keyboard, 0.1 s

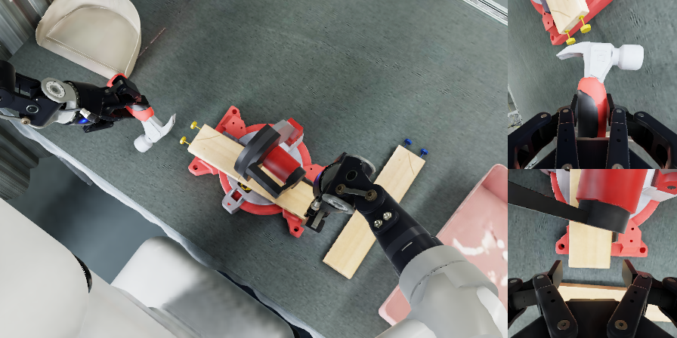R 118 988 243, -11 99 11, 49 -4 87, 70. L -227 1006 432, 55 78 29, -67 62 -40, 37. Camera 1102, 0 96 29, 100 0 0

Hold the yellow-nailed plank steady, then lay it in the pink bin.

R> a1 f3 s1 j1 L> x37
